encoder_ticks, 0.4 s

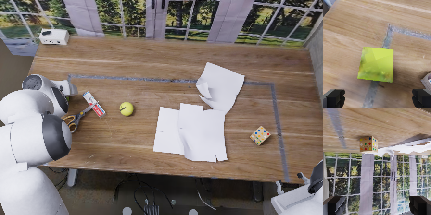R joints -34 27 -39 -153 90 74 50, 273 -479 140, 93 38 0, -38 93 0, 76. L joints 16 33 4 -118 -19 170 66, 600 494 89, 32 10 -94, 29 -96 0, 78. Camera 68 -6 1128, 44 2 -90, 6 -100 0
1659,2351,1605,302,3067,2885,2618,76,2235,2422,2094,702,1826,3986,2802,78

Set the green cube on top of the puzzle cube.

1659,2351,1605,302,3067,2885,2618,78,2235,2418,2093,693,1819,3987,2809,78
